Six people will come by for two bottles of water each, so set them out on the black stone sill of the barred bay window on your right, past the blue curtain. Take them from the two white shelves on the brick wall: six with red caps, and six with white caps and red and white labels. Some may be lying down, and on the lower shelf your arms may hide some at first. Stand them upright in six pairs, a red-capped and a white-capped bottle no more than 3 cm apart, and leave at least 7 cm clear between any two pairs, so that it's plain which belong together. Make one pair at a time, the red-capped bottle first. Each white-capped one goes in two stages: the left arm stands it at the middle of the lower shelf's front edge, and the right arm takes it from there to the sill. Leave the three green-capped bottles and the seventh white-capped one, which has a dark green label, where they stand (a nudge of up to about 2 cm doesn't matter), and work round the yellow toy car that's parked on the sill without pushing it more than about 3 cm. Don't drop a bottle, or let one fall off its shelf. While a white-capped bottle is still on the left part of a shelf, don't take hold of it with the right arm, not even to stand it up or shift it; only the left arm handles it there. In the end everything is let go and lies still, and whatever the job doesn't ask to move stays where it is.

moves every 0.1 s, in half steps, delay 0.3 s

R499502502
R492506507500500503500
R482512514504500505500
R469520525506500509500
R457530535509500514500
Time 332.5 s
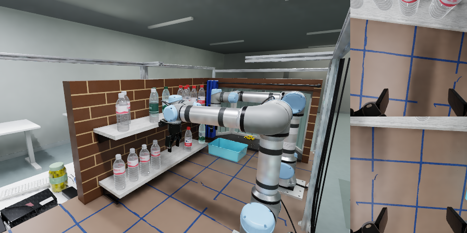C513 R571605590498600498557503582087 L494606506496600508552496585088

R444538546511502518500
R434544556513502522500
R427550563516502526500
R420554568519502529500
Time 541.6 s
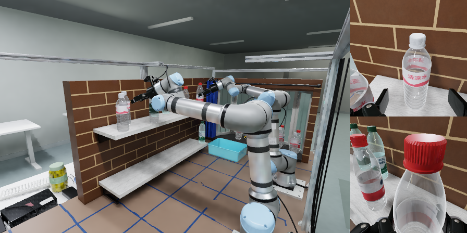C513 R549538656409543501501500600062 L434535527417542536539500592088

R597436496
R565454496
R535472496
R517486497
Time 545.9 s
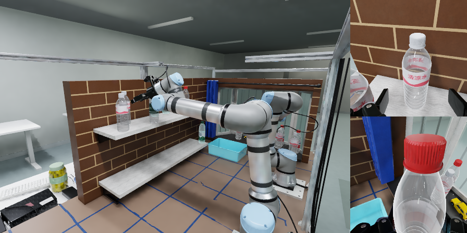C513 R660601693476557578594493534062 L434535527417542536539500592088

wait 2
R504504508500502500490
R519518529502508501490
R542540558503518500490
R568566590504528501490
R593594617509538501490
R611622633510548503490
R624644638514554505490
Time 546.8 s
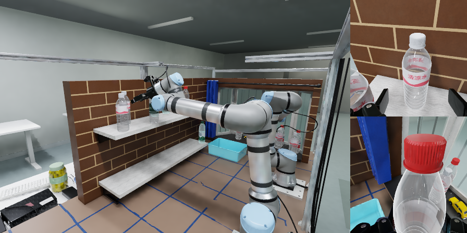C513 R664604697480557580595492530062 L434535527417542536539500592088

R630660630517558507490
R628670613520558510490
R620668590520556510490
R606658568520552510490
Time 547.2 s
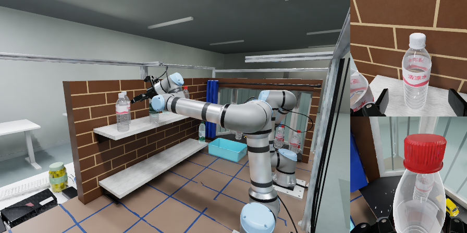C513 R678619713496553585599493510062 L434535527417542536539500592088

R587636544519544509490
R564604527515532506490
R539570514511522505490
R521542508508512503490
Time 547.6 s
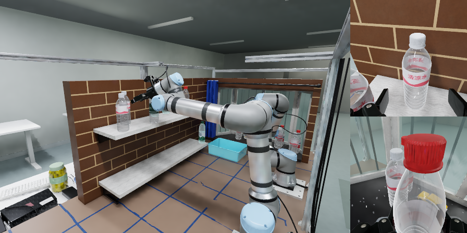C513 R692638724514546588599497486062 L434535527417542536539500592088

R509522504503506502490
R503510502
R502504501
R499502502
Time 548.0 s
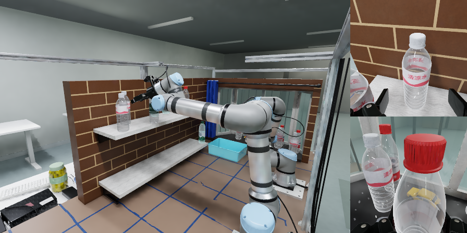C513 R697646726521542588597500477062 L434535527417542536539500592088

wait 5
R500506500
R500512500
R500514500
R500514500
R500510500
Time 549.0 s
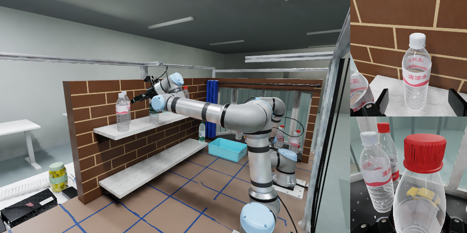C513 R697647726521542588597500477062 L434535527417542536539500592088

R500508500
R500504500500500500525
R500502500500500500525
R500502500500500500525
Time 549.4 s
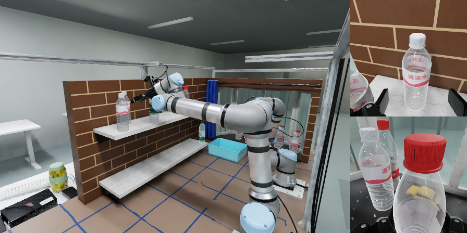C513 R697649726521543588597500477062 L434535527417542536539500592088

R500502500500500500525
R491476461500500500525
R482452423500500500512
R474426387
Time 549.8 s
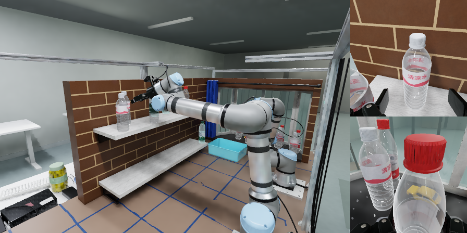C513 R697649726521542588597500477069 L434535527417542536539500592088

R468408365
R464400352
R472424383
R471422380
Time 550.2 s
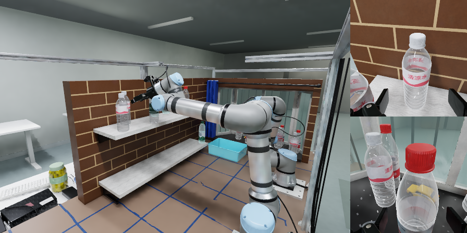C513 R695643717521542588597500477087 L434535527417542536539500592088

R471420377
R468412365
R475430392
R482452423
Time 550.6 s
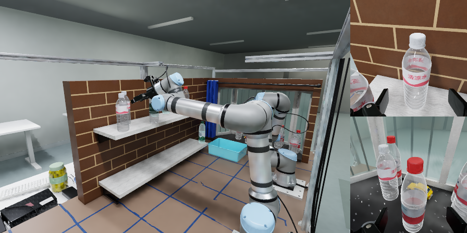C513 R691632702521542588597500477087 L434535527417542536539500592088

R490474453
R495488476
R498496489
hold
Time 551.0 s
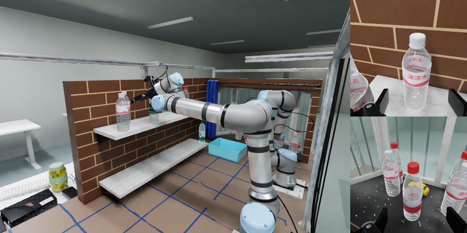C513 R688625690521542588597500477087 L434535527417542536539500592088

R501504506
R503506510
R503504510
R503502510
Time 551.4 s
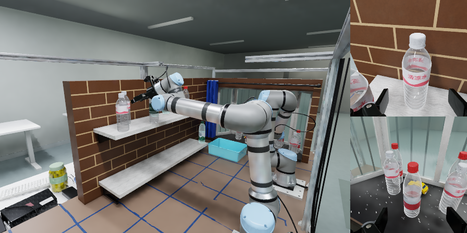C513 R687623687521542588597500477087 L434535527417542536539500592088

R501502506
hold
hold
hold
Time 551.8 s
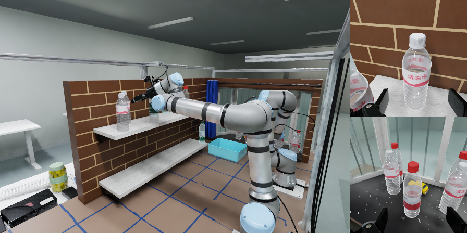C513 R688624688521542588597500477087 L434535527417542536539500592088

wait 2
L473510513
L412538542
L353570569
L338580572
L371568557
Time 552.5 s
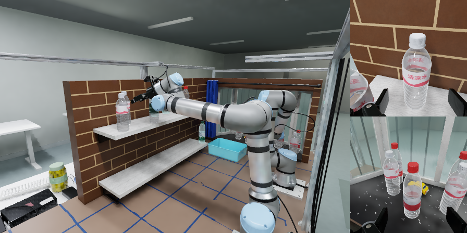C513 R688624688521542588597500477087 L432536528417542536539500592088

L414548536
L453528520
L476514509
L486506505
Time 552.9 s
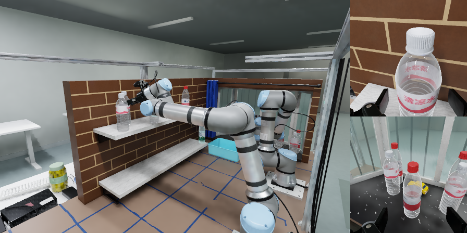C513 R688624688521542588597500477087 L415544536417542536539500592088

L494502501
hold
hold
L504498498
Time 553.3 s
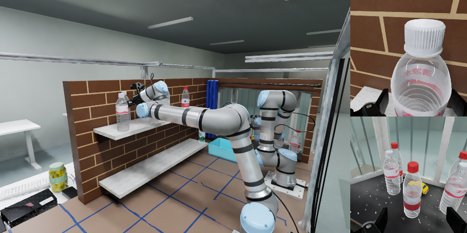C513 R688624688521542588597500477087 L412546537417542536539500592088

L504498498
L504498498
L504498498
L503498500
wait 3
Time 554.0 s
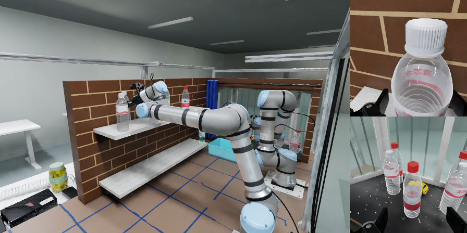C513 R688624688521542588597500477087 L412546537417542536539500592088

hold
L499500502500500500460
L499500502500500500460
L499500502500500500460
hold
L499502502498500499460
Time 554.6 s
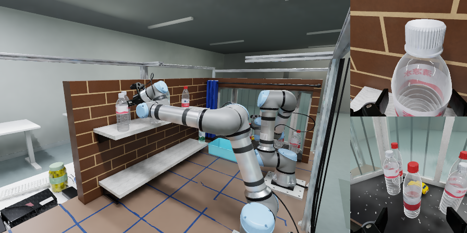C513 R688624688521542588597500477087 L412546537417542536539500592088

L497504500498500499460
L504486498498500499460
L511468495500500500460
L521468491
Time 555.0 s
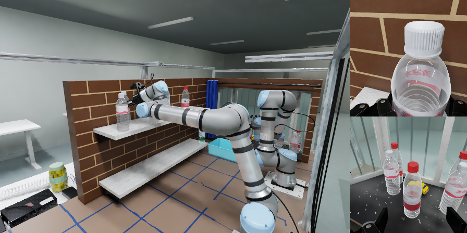C513 R688624688521542588597500477087 L412545537417542536539500592066

L531468485
L541470481
L545480479
L548488478
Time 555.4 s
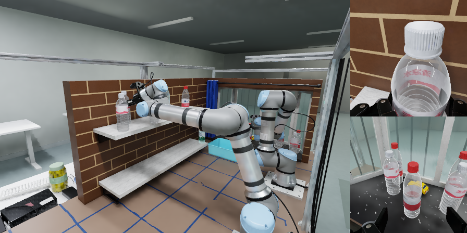C513 R688624688521542588597500477087 L413544537417543536539500592065

L548488478
L539490481
L539490481
L540490482
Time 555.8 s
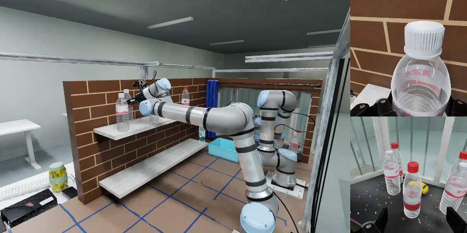C513 R688624688521542588597500477087 L418542535417543536539500592065

L544490480
L547490480
L548490478
L548490478
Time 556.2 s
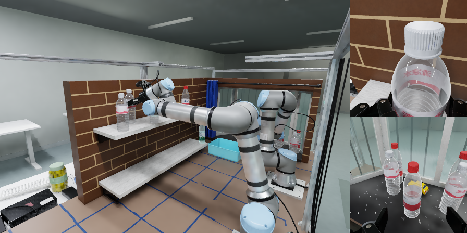C513 R688624688521542588597500477087 L423542533417543536539500592065

L539490481
L539490481
L539492481
L543492479
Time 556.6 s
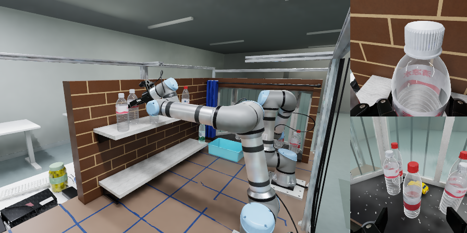C513 R688624688521542588597500477087 L427542531417543536540500592065

L545492479
L548492478
L548490478
L540490482
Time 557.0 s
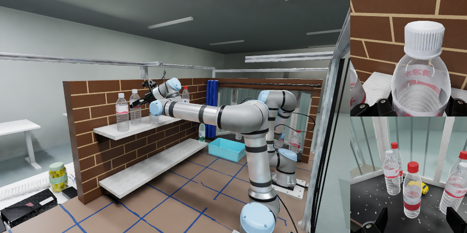C513 R688624688521542588597500477087 L432542528417543536539500592065

L556470474
L576452467
L595434458
L610422451
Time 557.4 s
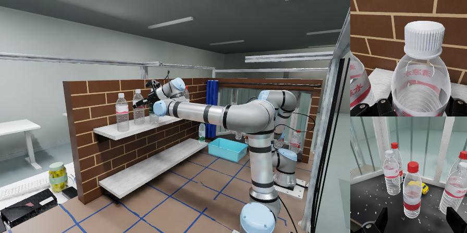C513 R688624688521542588597500477087 L438542526417543536539500592065

L617416449
L619412446
L593432457
L564452470
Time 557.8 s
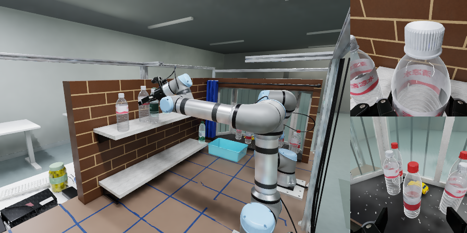C513 R688624688521542588597500477087 L449534522417542536540500592065

L539472481
L520484490
L510490493
L506492495
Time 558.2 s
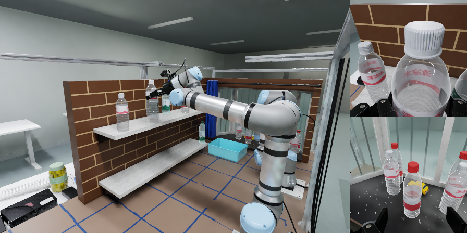C513 R688624688521542588597500477087 L459527517417542536540500592065

L505494496
L502496497
hold
hold
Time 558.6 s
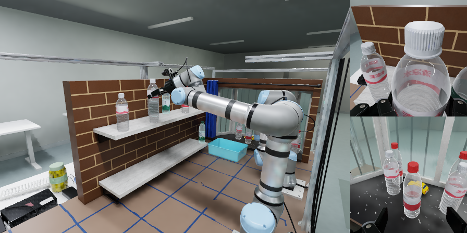C513 R688624688521542588597500477087 L460526517417542536539500592065

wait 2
L501512506
L509540514498504499490
L523582529498510499490
L544632542498516499490
L568678550500524500490
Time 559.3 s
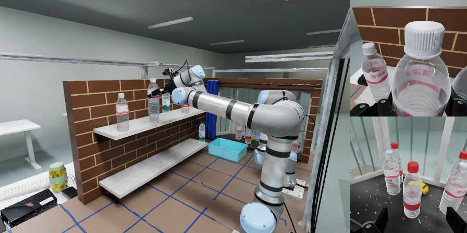C513 R688624688521542588597500477087 L461526516417542536539500592065

L593718548500528500490
L618746542500532500490
L600694529500526500490
L617700516500528500490
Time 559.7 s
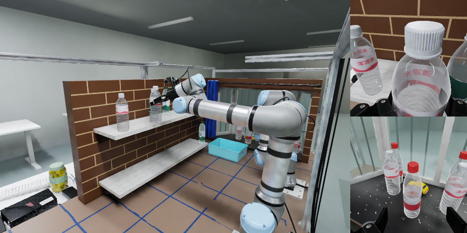C513 R688624688521542588597500477087 L466543521419542542546500589065

L630698501500528500490
L644704489500528500490
L650696478500528500490
L639670473500524500490
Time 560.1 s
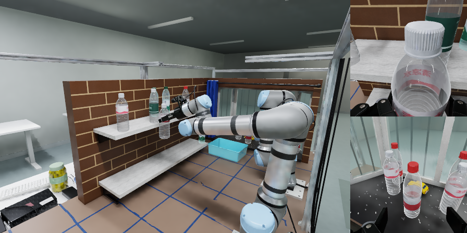C513 R688624688521542588597500477087 L477566525424542550555500584065

L610628474500518500490
L573582482500512500490
L544548487500508500490
L524524495
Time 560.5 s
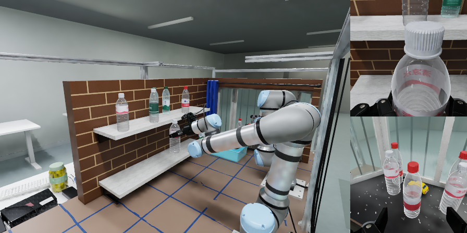C513 R688624688521542588597500477087 L496591523431542559565500576065

L511512498
L506506499
L503502500
hold
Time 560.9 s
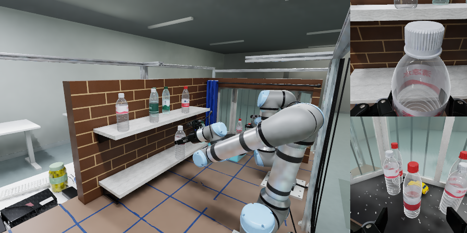C513 R688624688521542588597500477087 L501597521433542561567500574065

hold
hold
hold
L495500511
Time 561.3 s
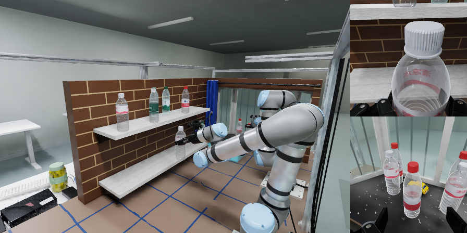C513 R688624688521542588597500477087 L502597521433542561567500574065

L483502540500502500490
L465508586500504500490
L447520637500508500490
L433540689500510500490
L428568730500512500490
L443562689500510500490
L449588705500512500490
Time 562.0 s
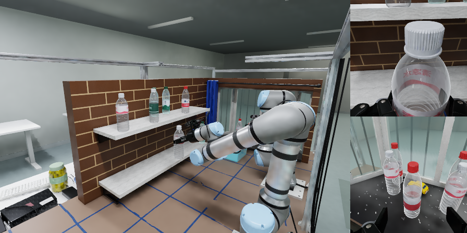C513 R688624688521542588597500477087 L497598532434542563569500572065

L457612711500512500490
L465638724502514501490
L476616676502510501490
L486624665502510501490
